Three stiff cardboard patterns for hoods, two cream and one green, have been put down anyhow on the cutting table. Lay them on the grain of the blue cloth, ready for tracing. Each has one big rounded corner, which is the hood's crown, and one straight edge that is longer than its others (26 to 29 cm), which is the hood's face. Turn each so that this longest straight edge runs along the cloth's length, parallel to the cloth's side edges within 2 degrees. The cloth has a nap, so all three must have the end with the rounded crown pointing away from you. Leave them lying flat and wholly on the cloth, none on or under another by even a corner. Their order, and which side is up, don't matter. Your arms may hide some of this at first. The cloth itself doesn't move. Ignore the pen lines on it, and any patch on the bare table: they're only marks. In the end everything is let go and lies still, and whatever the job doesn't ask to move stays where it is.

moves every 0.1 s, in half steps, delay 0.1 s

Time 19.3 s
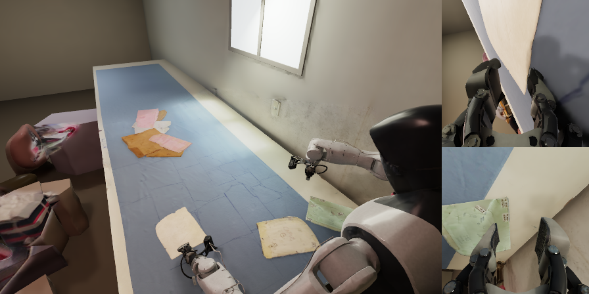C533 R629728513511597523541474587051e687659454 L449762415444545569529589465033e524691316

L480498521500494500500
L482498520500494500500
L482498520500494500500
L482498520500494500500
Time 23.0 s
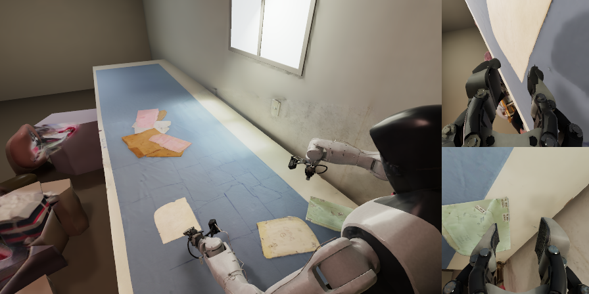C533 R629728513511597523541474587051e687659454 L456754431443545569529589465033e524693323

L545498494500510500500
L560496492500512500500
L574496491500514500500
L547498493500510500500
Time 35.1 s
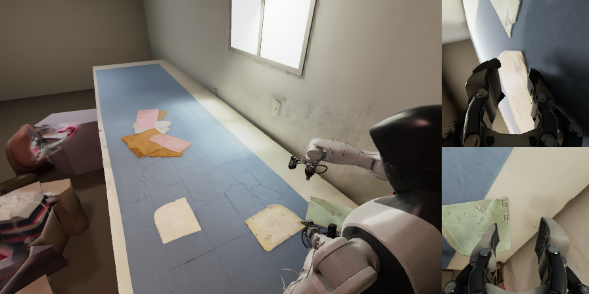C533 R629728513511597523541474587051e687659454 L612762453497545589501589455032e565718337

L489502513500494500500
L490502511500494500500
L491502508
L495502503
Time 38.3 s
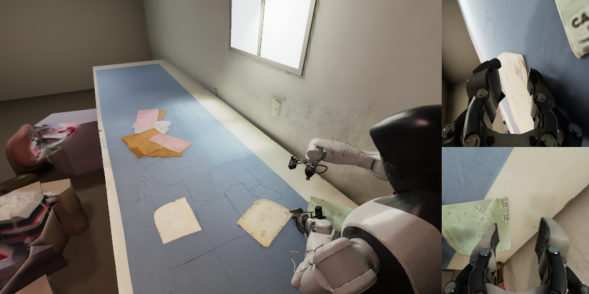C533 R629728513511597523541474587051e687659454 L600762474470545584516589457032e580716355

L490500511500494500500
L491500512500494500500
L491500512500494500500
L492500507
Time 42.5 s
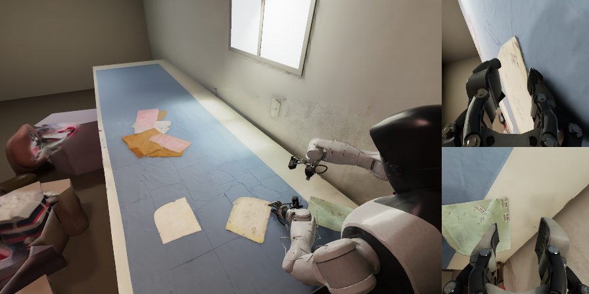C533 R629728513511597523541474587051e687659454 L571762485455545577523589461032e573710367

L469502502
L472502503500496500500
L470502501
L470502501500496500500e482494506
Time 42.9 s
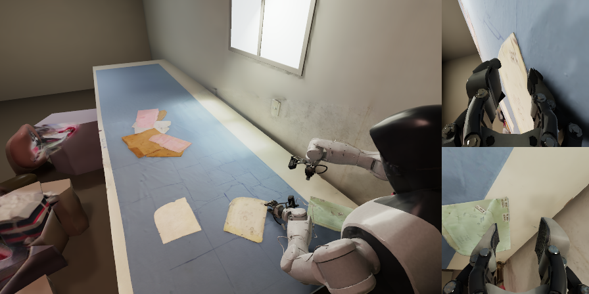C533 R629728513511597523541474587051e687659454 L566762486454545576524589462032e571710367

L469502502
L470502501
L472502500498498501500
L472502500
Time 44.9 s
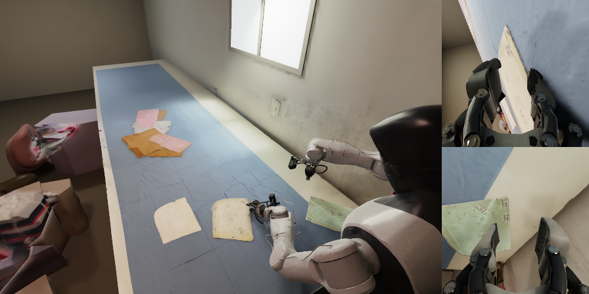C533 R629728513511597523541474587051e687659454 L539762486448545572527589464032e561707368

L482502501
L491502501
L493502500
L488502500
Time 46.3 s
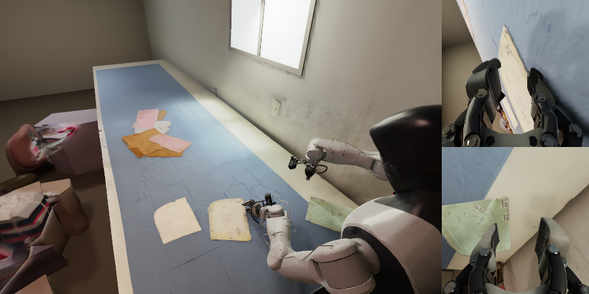C533 R629728513511597523541474587051e687659454 L533761485446547570527588462032e557706366

L499458452504524500500
L494470439503524501500
L498476438503524501500
L498486434503526501500
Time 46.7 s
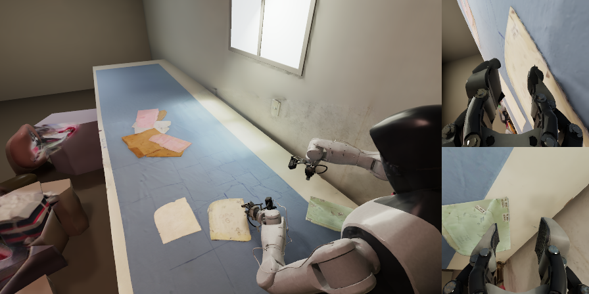C533 R629728513511597523541474587051e687659454 L531755475457546578522589459033e545708351

L496492430502528499500
L499492459502516499500
L498490462503516501500
L502488448504524500500
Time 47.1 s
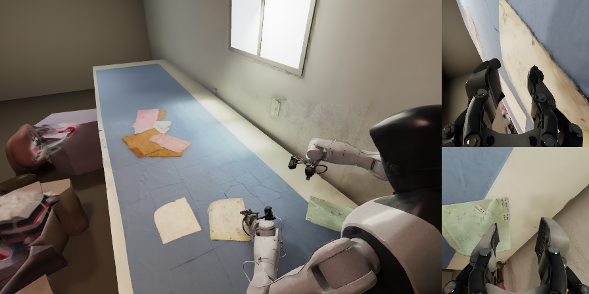C533 R629728513511597523541474587051e687659454 L530754463470546583516589457033e535704336

L491494429501526502500
L499494459501516502500
L499494459501516502500
L503490447502524499500
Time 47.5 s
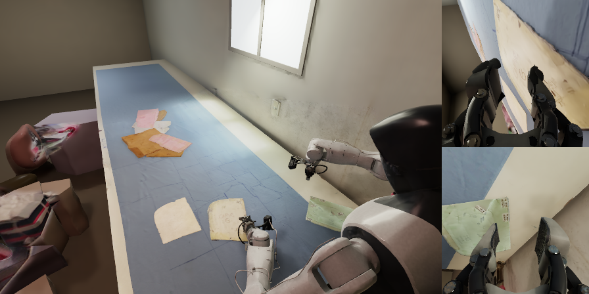C533 R629728513511597523541474587051e687659454 L529754452484546587509589455033e527696323

L491494429500526500500
L499494459503516501500
L499504463501514502500
L506506459502518499500
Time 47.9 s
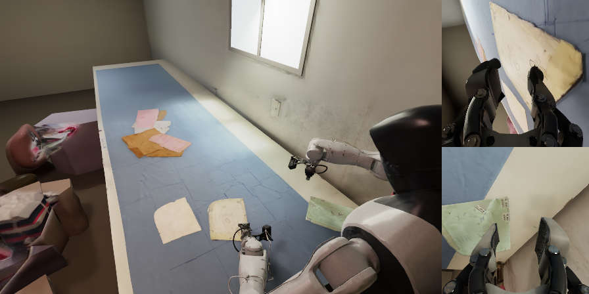C533 R629728513511597523541474587051e687659454 L526754442494546589503589454033e522689315

L497510455500516500500
L502508464500514500500
L503506473500512500500
L505504485500508500500
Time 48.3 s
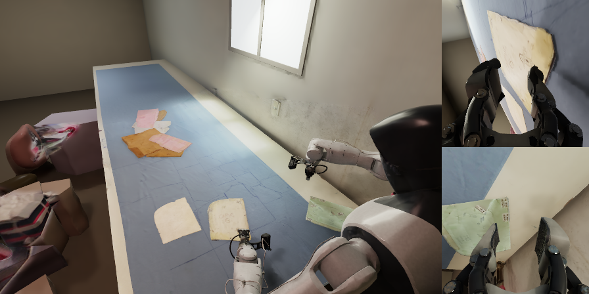C533 R629728513511597523541474587051e687659454 L525756434503546589499589454033e520684311

L506506490501506502500
L507506489503506501500
L506508487500506500500
L506506490500506500500
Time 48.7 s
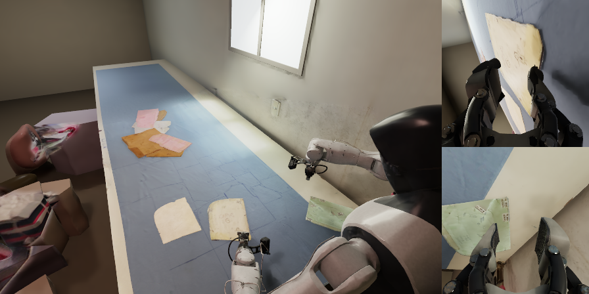C533 R629728513511597523541474587051e687659454 L525757431506545589497589455033e519682310

L507504491500506500500
L507506491500506500500
L508504493502506499500
L507502496
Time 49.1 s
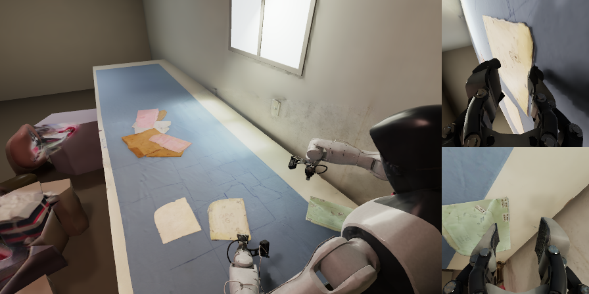C533 R629728513511597523541474587051e687659454 L524759429509546588496589454033e519681310

L509500499
L510498501
L510498501
L510496501
L508496502
L508496502
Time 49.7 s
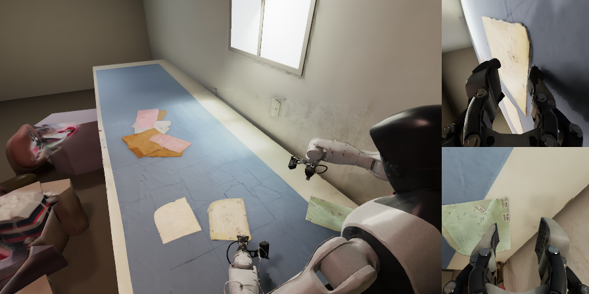C533 R629728513511597523541474587051e687659454 L524759428509546588496589454033e519681310

L505498501
L504498502
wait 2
L501504502
L501512502
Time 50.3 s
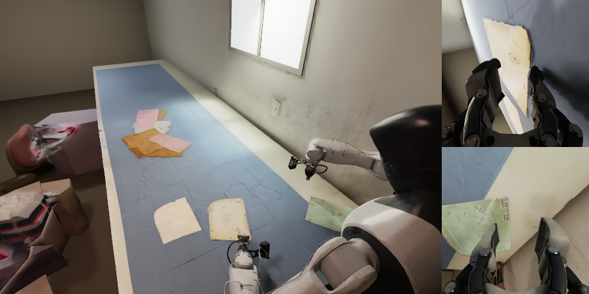C533 R629728513511597523541474587051e687659454 L525759429510545589496589455033e519682310

L500514500
L497512499
L498508501
L498508501
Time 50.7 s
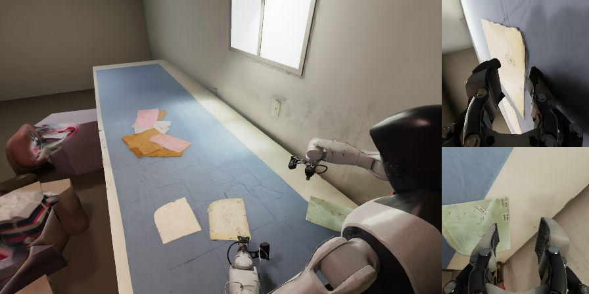C533 R629728513511597523541474587051e687659454 L525761429510545589496589455033e520683310

L500508500
L500506500
L499506498
L499506498
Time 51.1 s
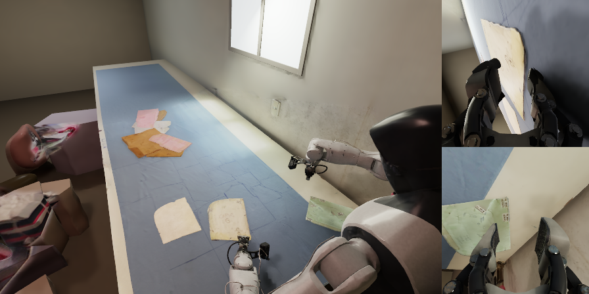C533 R629728513511597523541474587051e687659454 L525762429510545589496589456032e520684311

L498506497
L500506496
L500506496
L500506496
L500506496
L501504497
L501504497
L501504497
L499504498
L499504498
L501504497
L501504497
L499504498
L499504498
L500502504
L500500512
L500500516
L501500518500498500500
L503500521500496500500
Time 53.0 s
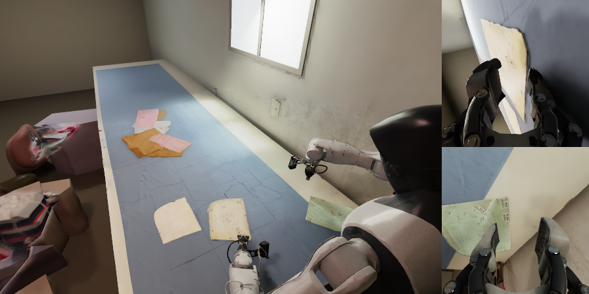C533 R629728513511597523541474587051e687659454 L525762431510545589496589455032e520685312

L504500526500496500500
L505500527500496500500
L505500527500496500500
L506500526500496500500
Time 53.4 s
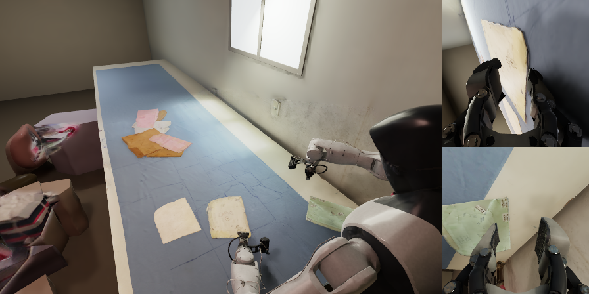C533 R629728513511597523541474587051e687659454 L525762436507545589497589455031e522688314

L506500526500494500500
L505500527
L506500529500496500500
L503500528500494500500
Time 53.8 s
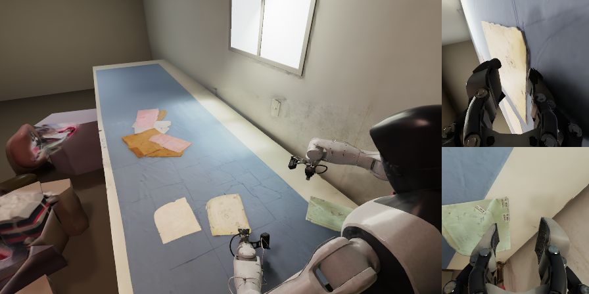C533 R629728513511597523541474587051e687659454 L526762441503545589498589455032e523691318

L505500527
L504500526500496500500
L502500527500494500500
L503500528
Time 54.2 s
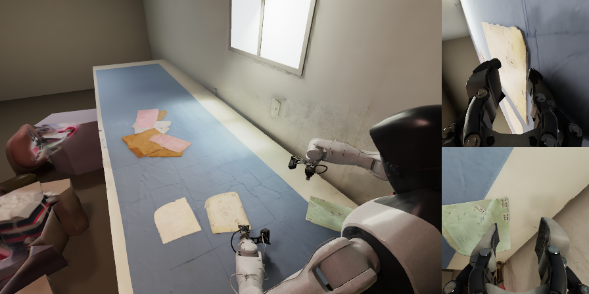C533 R629728513511597523541474587051e687659454 L527762447500545589500589455032e525694321

L502500527499496498500
L500502528499494498500
L500502528
L499500526500496500500
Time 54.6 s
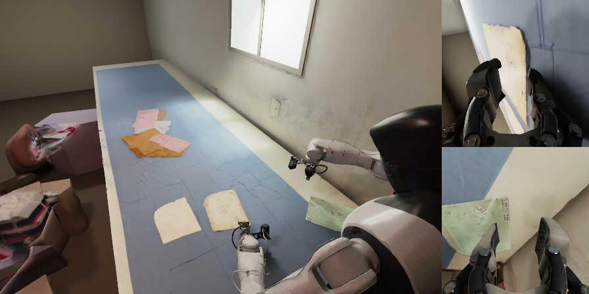C533 R629728513511597523541474587051e687659454 L527762452497545589502589455031e526697325

L499500526500494500500
L500502528
L500502528500496500500
L498500524500496500500
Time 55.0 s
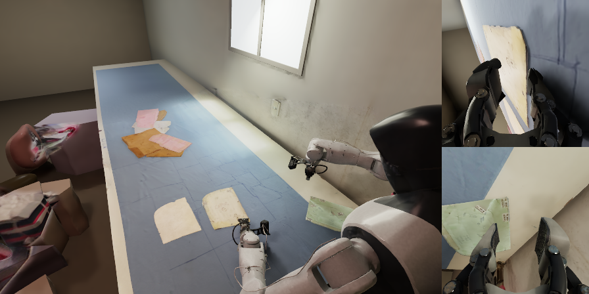C533 R629728513511597523541474587051e687659454 L526762458493545589503589455031e528699330

L498502520500496500500
L497502515
L499502510
L499502510497498499500
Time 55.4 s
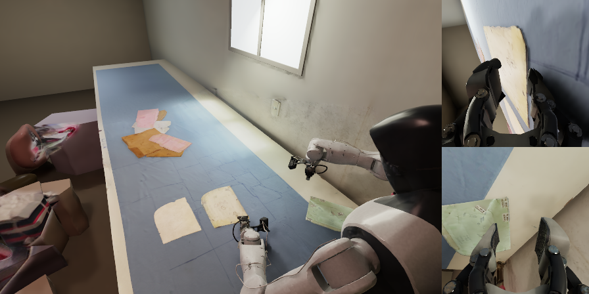C533 R629728513511597523541474587051e687659454 L526762461492544589504590456032e530700333

L499502510
L498502513500496500500
L498502513
L500502507
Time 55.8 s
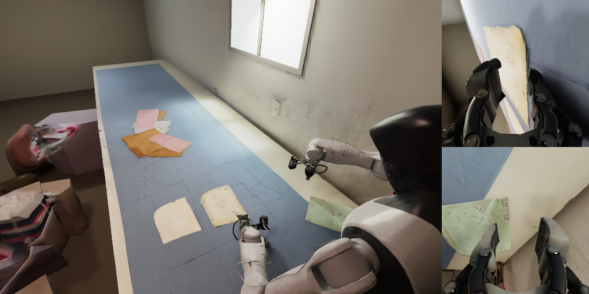C533 R629728513511597523541474587051e687659454 L526762464490545589505589455032e530701335

hold
hold
hold
L499502510
L498502520499498498500
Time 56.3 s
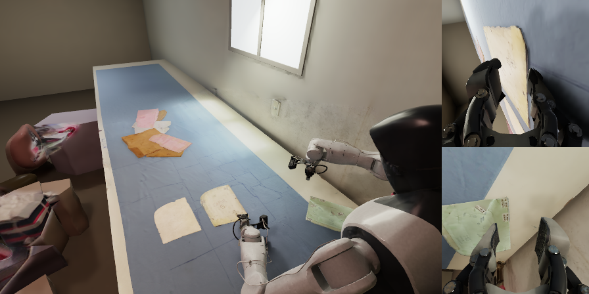C533 R629728513511597523541474587051e687659454 L526762465490545589505589456032e531701336

L499502522
L498502517499496498500
L497502515
L498502508
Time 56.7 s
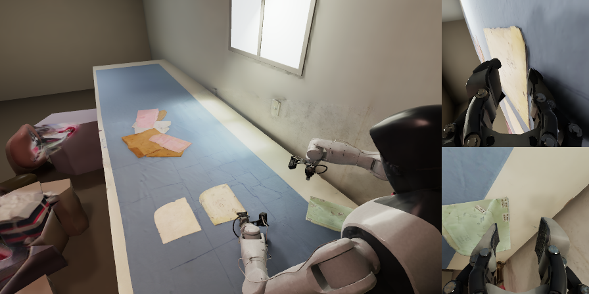C533 R629728513511597523541474587051e687659454 L525762468488545589506589456032e532702340

L498502508
L497502511
L498502513500498500500
L499502510
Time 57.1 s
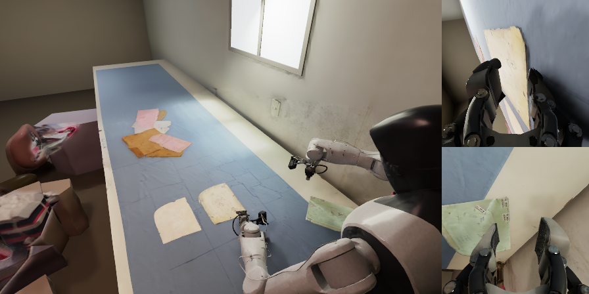C533 R629728513511597523541474587051e687659454 L525762470488545589507589456032e533702342

L500502504
hold
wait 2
Re497470502
Re491442501
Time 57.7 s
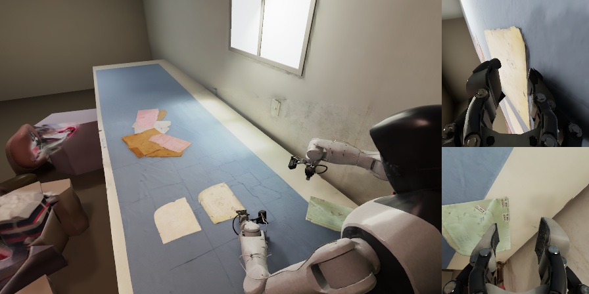C533 R629728512510597522542476588051e686657454 L525762471487545589507589456032e533702343

R504494507e484428500
R503496505e476424495
R503490510e472420491
R502482515504504502500e466416485
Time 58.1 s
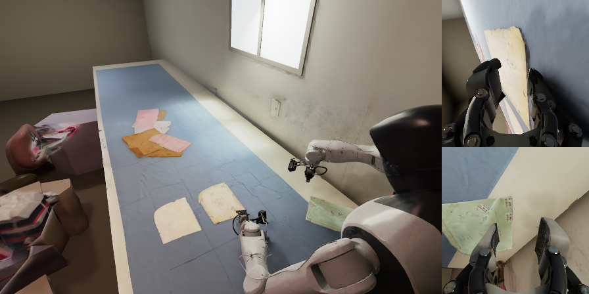C533 R629730511512597521540476588051e683648454 L525762471487545589507589456032e533702343

R500482516505504504500e456416480
R504488514504504502500e445412474
R507490512504506502500e431408466
R511486514504506502500e416404456
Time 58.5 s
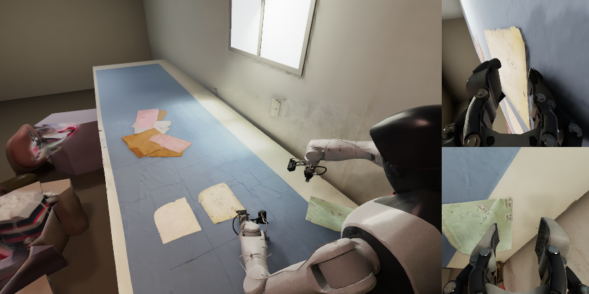C533 R628730510512597522539475589051e679640453 L525762471487545589507589456032e533702343

R515482521505508504500e404400447
R518478527506510503500e389402438
R521474532508512505500e401410442
R522468538510514506500e413418447
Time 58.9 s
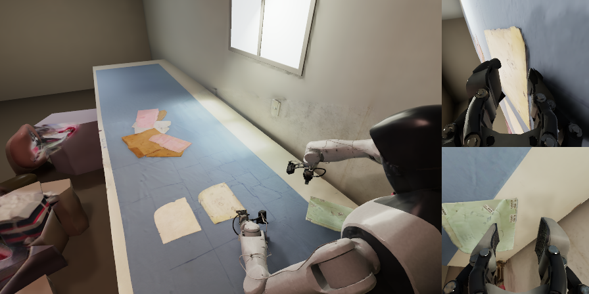C533 R626732507512597519535478591051e673635450 L525762471487545589507589456032e533702343

R526462545512514505500e425426451
R527458549513516506500e437434456
R526456552514516508500
R524454553516516507500
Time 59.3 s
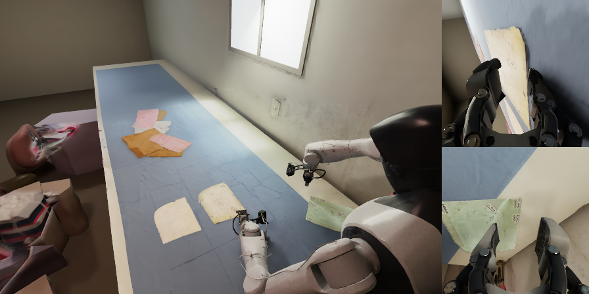C533 R626733506513597518535478591051e668632448 L525762471487545589507589456032e533702343

R521462543511514507500e464456470
R518470534509512507500e462460471
R522464541510514506500
R522460545513514506500
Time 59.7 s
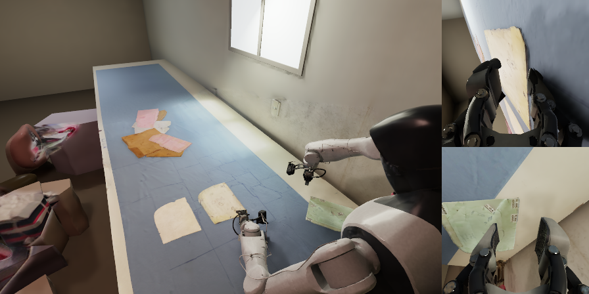C533 R627733507513597519536478591051e665630446 L525762471487545589507589456032e533702343

R519462544511514507500
R516476528508510505500
R515486517504508502500
R512492512
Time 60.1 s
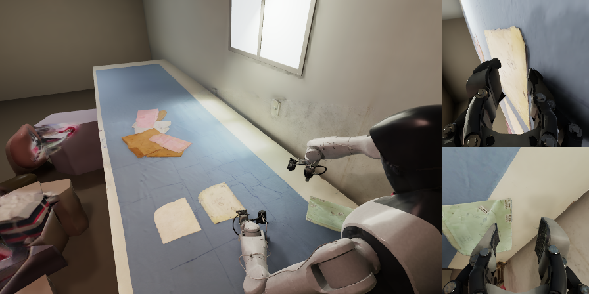C533 R628728512511597522541475588051e664627445 L525762471487545589507589456032e533702343

R507496508
R503498505
hold
hold
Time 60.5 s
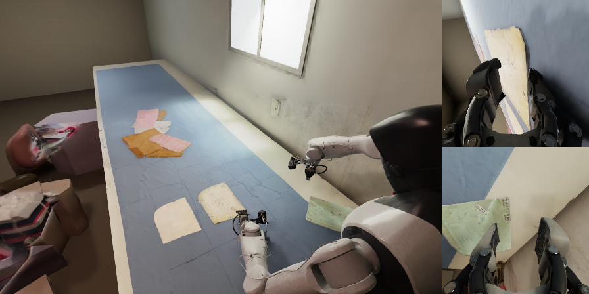C533 R629728512511597523542475587051e664627445 L525762471487545589507589456032e533702343

hold
R503504501 L503482494
R507510500 L506462487500502500500
R512516500500498500500 L516454468502508499500
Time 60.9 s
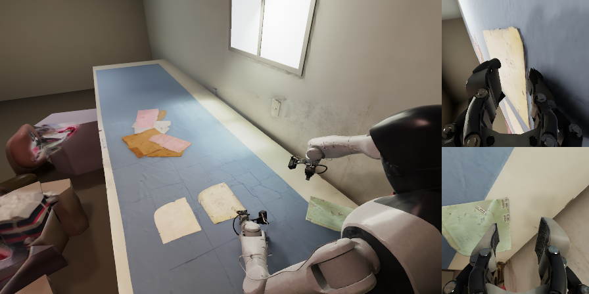C533 R629728513511597523542475587051e664627445 L526761470488546588506589454032e532702341

R514522501 L524456454504512500500
R516524500 L528466444503514501500
R516526500 L531472442503516498500
R518528499499498498500 L531476442503516498500
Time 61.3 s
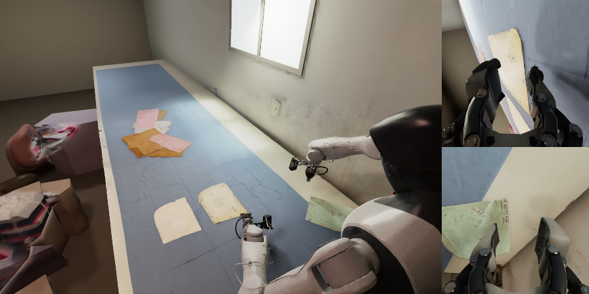C533 R631731513510597524541474587051e664628445 L531756459495547588502588453033e527698330

R518530499 L532482440503516501500
R513522499 L522484462503510501500
R516522500499498498494 L523488461503510501500
R517528502500498500494 L531486449504514500500
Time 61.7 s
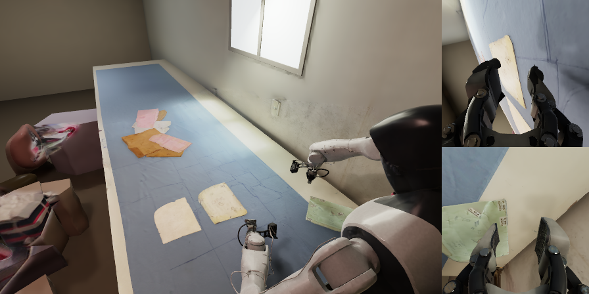C533 R633735514510597524540474588049e665630446 L536755448503547588498588453033e524692321

R523534500 L532492437502516499500
R518526499 L521490460502510499500
R516524500 L522490462502512499500
R517528502499498498500 L532486451504516500500
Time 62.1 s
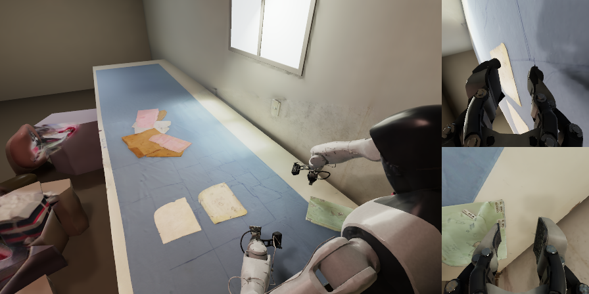C533 R636740514510597524539474588045e666632447 L542754437513546588494589454033e521686313

R522532501 L533490439503516501500
R514524501 L523492461502510499500
R514524501500498500495 L523492461502510499500
R518526503500498500495 L531486449504514500500
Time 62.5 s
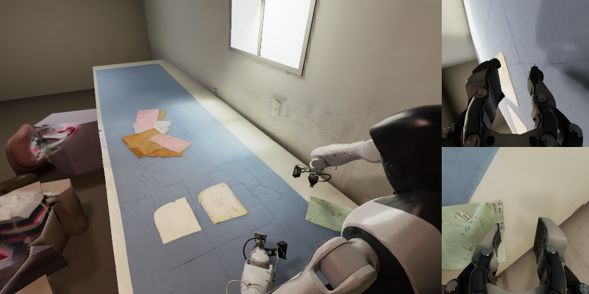C533 R639745515510597524538474589044e666634448 L547755427519546587490589455033e519680308

R523532500 L535492437502516499500
R516524500 L523492461500510500500
R514524501500498500500 L523492461502512499500
R518528503 L529488450504514500500
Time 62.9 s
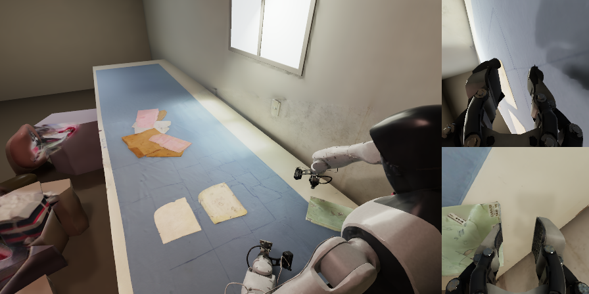C533 R641749515509597524537474589041e667637449 L552754416527546584486589456033e517674305

R523534500 L532494437500516500500
R516524500 L523492461502510499500
R514520501499498498500 L524488462502510499500
R515522503 L531486449502514499500
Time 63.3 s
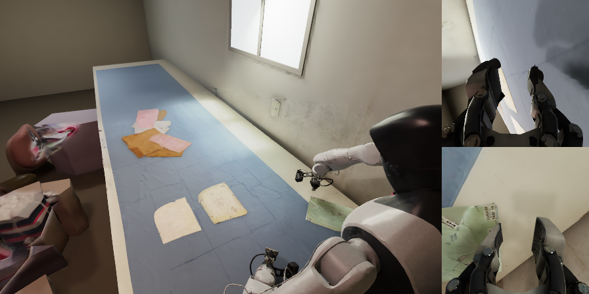C533 R644754516509597524537474589041e668640450 L557754406535546582482589457033e516668302

R519528500 L533488439502516499500
R513520499 L523490461502510499500
R512516500500498500495 L522488466502510499500
R510514501500498500495 L524484462504512500500
